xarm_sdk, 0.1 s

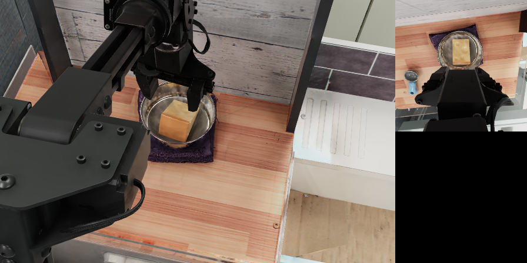R 347 -2 110, 0 0 -100, -13 -99 0, 47. Camera -6 -107 618, 51 11 -85, 20 -98 0
arm.set_servo_cartesian([347.1, -2.3, 109.5, 179.8, 0.2, -7.7])
arm.set_gripper_position(789)

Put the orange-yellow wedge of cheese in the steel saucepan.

finish()
